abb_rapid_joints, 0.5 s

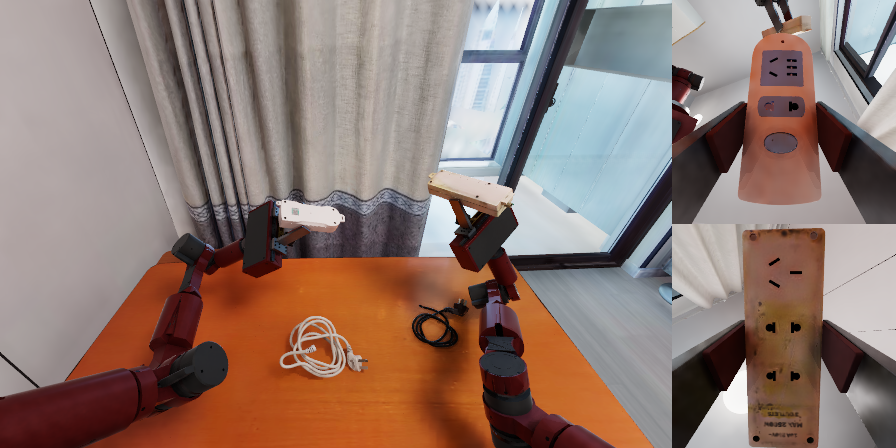R joints 148 -108 -13 -45 77 114 48, 626 -269 358, 14 55 82, -59 71 -38, 54. L joints -134 -114 64 -59 -90 101 -79, 601 73 314, -12 -83 54, 93 9 35, 52. Torso joints 463. Base. Camera 89 0 649, 83 0 -56, 0 -100 0
T_ROB_R: MoveAbsJ [148.4,-107.9,-13.1,-45.2,76.8,113.5,48.2], vmax, fine, tool0;
T_ROB_R: g_MoveTo 54.5;
T_ROB_L: MoveAbsJ [-134.3,-113.6,64.0,-58.6,-90.3,100.5,-78.6], vmax, fine, tool0;
T_ROB_L: g_MoveTo 51.9;
Set_torso [463.0];
Set_base [0.0,0.0,0.0];

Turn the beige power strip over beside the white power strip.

T_ROB_R: MoveAbsJ [148.7,-100.3,-19.2,-39.3,69.8,116.8,40.2], vmax, fine, tool0;
T_ROB_R: g_MoveTo 14.1;
T_ROB_L: MoveAbsJ [-138.5,-108.6,70.4,-54.3,-84.2,102.5,-70.3], vmax, fine, tool0;
T_ROB_L: g_MoveTo 11.1;
Set_base [-0.1,-0.1,0.0];
